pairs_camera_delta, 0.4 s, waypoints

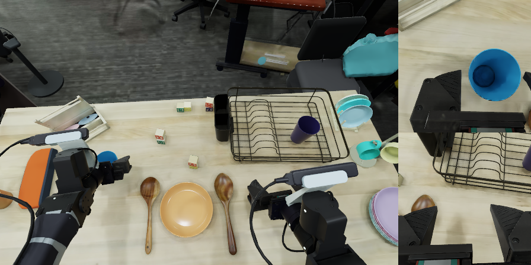R 199 127 597, -13 -43 89, 99 -15 8, 81. L -304 94 710, -10 -24 97, 99 -13 7, 93. Camera 777, 0 -47 -88

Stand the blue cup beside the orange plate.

R: grip=-1 | L: position x=-1 y=-6 z=+12 rotation rx=+1.6 ry=-0.1 rz=+0.1 grip=-5
